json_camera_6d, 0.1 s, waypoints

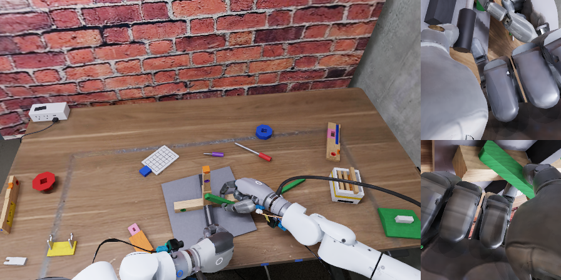R 37 195 913, -66 52 54, 5 75 -66, 9, tips -51 -156 226, -50 -172 227, -26 -147 132, -5 -150 127, 11 -158 120. L 7 264 803, -9 -34 94, 98 -18 2, 16, tips -69 156 214, -69 180 215, -34 149 119, -14 153 120, 4 157 115. Camera 873, 0 -65 -76
{"right": {"position": [0.037, 0.195, 0.913], "rotation": [0.749, 0.405, 0.525, 0.054, 0.752, -0.657], "gripper": 0.009, "thumb": [-0.051, -0.156, 0.226], "index": [-0.050, -0.172, 0.227], "middle": [-0.026, -0.147, 0.132], "ring": [-0.005, -0.150, 0.127], "little": [0.011, -0.158, 0.120]}, "left": {"position": [0.007, 0.264, 0.803], "rotation": [-0.164, -0.922, -0.352, 0.983, -0.184, 0.024], "gripper": 0.016, "thumb": [-0.069, 0.156, 0.214], "index": [-0.069, 0.180, 0.215], "middle": [-0.034, 0.149, 0.119], "ring": [-0.014, 0.153, 0.120], "little": [0.004, 0.157, 0.115]}}

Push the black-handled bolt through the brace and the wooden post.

{"right": {"position": [0.037, 0.195, 0.913], "rotation": [0.743, 0.401, 0.537, 0.061, 0.757, -0.650], "gripper": 0.000, "thumb": [-0.051, -0.156, 0.226], "index": [-0.050, -0.172, 0.227], "middle": [-0.026, -0.147, 0.132], "ring": [-0.005, -0.150, 0.127], "little": [0.011, -0.158, 0.120]}, "left": {"position": [0.009, 0.258, 0.804], "rotation": [-0.167, -0.920, -0.354, 0.981, -0.190, 0.029], "gripper": 0.000, "thumb": [-0.069, 0.156, 0.214], "index": [-0.069, 0.179, 0.215], "middle": [-0.034, 0.149, 0.120], "ring": [-0.014, 0.153, 0.120], "little": [0.004, 0.157, 0.115]}}
